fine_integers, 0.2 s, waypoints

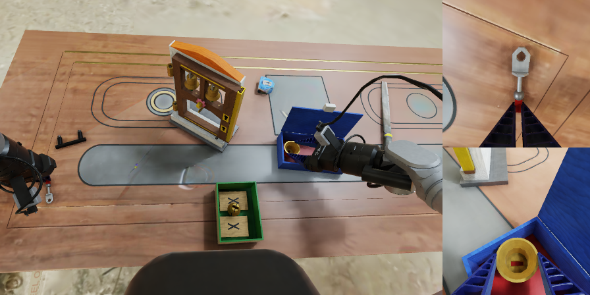R 459 -316 51, 49 65 -58, 80 -60 1, 52. L 378 424 12, 0 0 -100, -40 92 0, 9. Camera 141 -7 723, 43 -10 -90, -5 -99 9
45887,-31571,5110,-22252,-11114,-11428,5191,37835,42423,1226,6343,-30735,58,881

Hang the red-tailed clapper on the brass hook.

45551,-31515,6249,-22274,-11120,-11375,1081,37711,42432,1788,6329,-30728,51,0
